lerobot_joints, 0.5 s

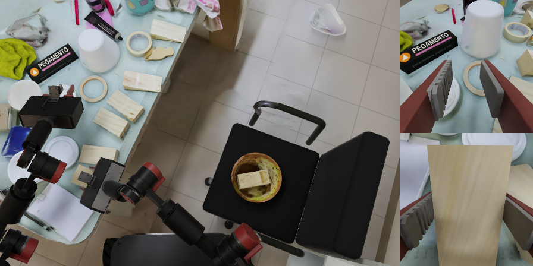R joints 163 -124 -122 -33 36 69 -21, 430 227 41, 24 59 -77, 93 -38 0, 58. L joints -130 -86 126 -93 4 78 -35, 686 284 133, 81 -3 -58, -4 -100 -1, 26. Camera 297 -110 1080, 25 0 -97, -1 -100 0
{"right_j1.pos": 163.1, "right_j2.pos": -124.3, "right_j3.pos": -122.0, "right_j4.pos": -33.1, "right_j5.pos": 36.2, "right_j6.pos": 69.3, "right_j7.pos": -20.6, "right_grip.pos": 82, "left_j1.pos": -130.2, "left_j2.pos": -86.0, "left_j3.pos": 126.4, "left_j4.pos": -93.3, "left_j5.pos": 4.1, "left_j6.pos": 78.3, "left_j7.pos": -35.0, "left_grip.pos": 38}

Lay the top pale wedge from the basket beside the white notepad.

{"right_j1.pos": 160.8, "right_j2.pos": -125.6, "right_j3.pos": -118.2, "right_j4.pos": -30.4, "right_j5.pos": 32.0, "right_j6.pos": 67.2, "right_j7.pos": -23.7, "right_grip.pos": 75, "left_j1.pos": -130.2, "left_j2.pos": -86.0, "left_j3.pos": 126.4, "left_j4.pos": -93.3, "left_j5.pos": 4.1, "left_j6.pos": 78.3, "left_j7.pos": -35.0, "left_grip.pos": 38}
